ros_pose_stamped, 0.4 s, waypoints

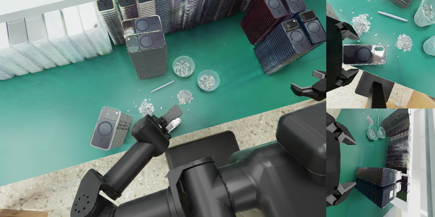R 254 -337 210, 79 20 -58, 25 -97 0, 107. L 228 272 47, 9 -18 -98, -92 -39 -1, 91. Camera 127 293 968, 20 -6 -98, -27 -96 0
right_pose: {position: {x: 0.2544, y: -0.3369, z: 0.2098}, orientation: {x: -0.881, y: -0.113, z: -0.456, w: 0.057}}
right_gripper: {position: 0.1066}
left_pose: {position: {x: 0.2275, y: 0.2718, z: 0.0468}, orientation: {x: 0.828, y: -0.552, z: 0.088, w: 0.053}}
left_gripper: {position: 0.0912}

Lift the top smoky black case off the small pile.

left_pose: {position: {x: 0.2276, y: 0.2656, z: 0.0284}, orientation: {x: 0.830, y: -0.548, z: 0.089, w: 0.056}}
left_gripper: {position: 0.0904}
